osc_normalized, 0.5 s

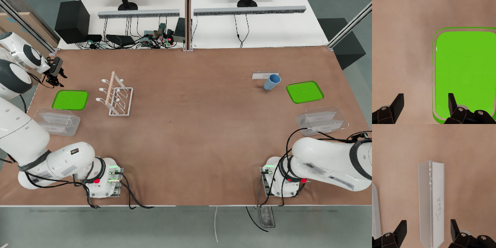R 95 -922 102, -1 1 -100, -99 -14 1, 69. L 582 882 105, 0 0 -100, -100 3 0, 70. Camera -53 22 936, 35 1 -94, -1 -100 -1

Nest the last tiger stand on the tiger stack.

[0.001, 0.002, 0.000, 0.000, 0.000, 0.000, -0.57, -0.002, 0.001, 0.001, 0.000, 0.000, 0.000, -0.57]
